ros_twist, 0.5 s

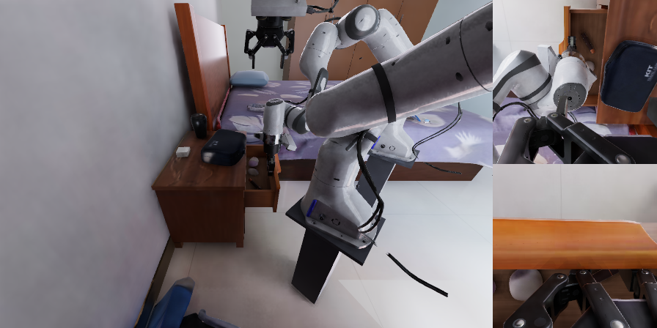R 330 168 -71, -2 2 -100, -70 71 3, 40. L 311 253 401, 12 -12 -99, 71 70 0, 89. Camera -135 791 484, 59 -58 -55, -70 -71 0

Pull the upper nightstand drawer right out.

right_twist: {linear: {x: -0.103, y: -0.102, z: 0.002}, angular: {x: 0.01, y: 0.00, z: 0.01}}
right_gripper: {position: 0.040}
left_twist: {linear: {x: 0.000, y: 0.000, z: 0.000}, angular: {x: 0.00, y: 0.00, z: 0.00}}
left_gripper: {position: 0.089}
